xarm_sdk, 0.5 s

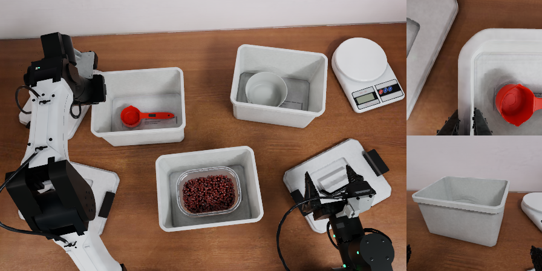R 241 -219 186, 99 15 -7, 14 -99 -7, 87. L 485 330 124, 31 -2 -95, 4 -100 3, 6. Camera 82 26 913, 33 3 -94, -3 -100 -4
right.set_servo_cartesian([241.1, -218.9, 185.9, -138.7, -84.3, -32.8])
right.set_gripper_position(850)
left.set_servo_cartesian([485.4, 330.4, 123.8, 178.3, -18.2, 2.6])
left.set_gripper_position(63)

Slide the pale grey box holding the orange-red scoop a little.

right.set_servo_cartesian([241.1, -218.9, 186.1, -138.5, -84.4, -33.0])
left.set_servo_cartesian([486.7, 340.1, 122.8, 180.4, -18.0, -0.3])
left.set_gripper_position(387)
